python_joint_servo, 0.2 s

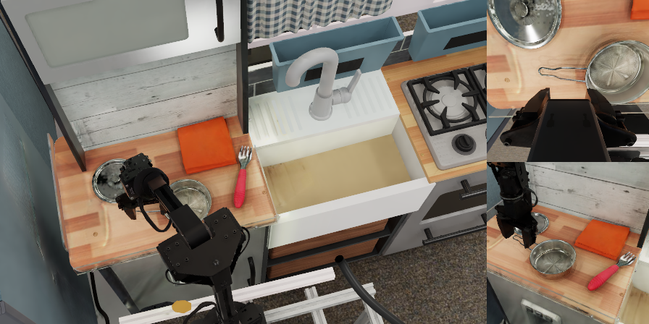R joints 18 4 32 4 54 19, 255 97 64, -4 4 -100, -6 -100 -4, 44. Camera -194 28 1100, 43 -11 -90, -24 -97 0
arm.servo_j([0.315, 0.073, 0.554, 0.063, 0.937, 0.328])
arm.gripper.move(0.044)

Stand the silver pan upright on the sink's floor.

arm.servo_j([0.166, 0.024, 0.599, 0.081, 0.925, 0.198])
arm.gripper.move(0.043)
